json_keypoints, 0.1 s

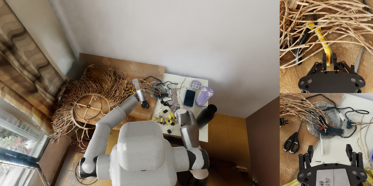R 458 -218 150, 79 13 -60, 16 -99 -1, 70. L 575 1 26, 49 12 -86, 24 -97 0, 13. Camera -94 18 1224, 50 -3 -86, -7 -100 0
{"right": {"points": [362.9, -234.2, 221.6, 450.7, -174.1, 150.2, 465.1, -262.8, 149.7]}, "left": {"points": [516.2, -12.9, 129.9, 579.1, -14.6, 26.5, 571.3, 17.2, 26.4]}}

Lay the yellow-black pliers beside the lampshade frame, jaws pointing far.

{"left": {"points": [515.2, -12.1, 130.9, 576.6, -8.0, 27.4, 571.8, 11.4, 27.3]}}
